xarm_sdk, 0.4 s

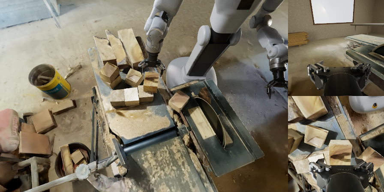R 415 -507 168, 17 -2 -98, 12 99 0, 102. L 539 227 113, 95 -12 -27, -13 -99 -3, 102. Camera 923 -545 918, -45 0 -89, 0 100 0
right.set_servo_cartesian([415.3, -507.3, 168.4, -179.8, 10.2, 173.0])
right.set_gripper_position(850)
left.set_servo_cartesian([538.5, 227.2, 113.4, -174.1, -74.1, -13.3])
left.set_gripper_position(850)

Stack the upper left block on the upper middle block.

right.set_servo_cartesian([420.6, -507.1, 130.3, -179.8, 10.1, 173.0])
